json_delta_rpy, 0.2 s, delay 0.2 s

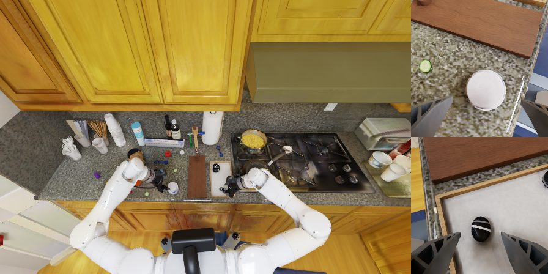R 435 -181 37, 24 54 -81, 92 -40 0, 46. L 461 182 97, 13 -45 -88, -96 -29 1, 77. Camera -87 -37 1111, 67 -4 -74, -6 -100 -1

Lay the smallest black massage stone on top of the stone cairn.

{"right": {"position": {"x": 1.8, "y": 3.1, "z": -4.1}, "grip": 0.58}, "left": {"grip": 1.00}}
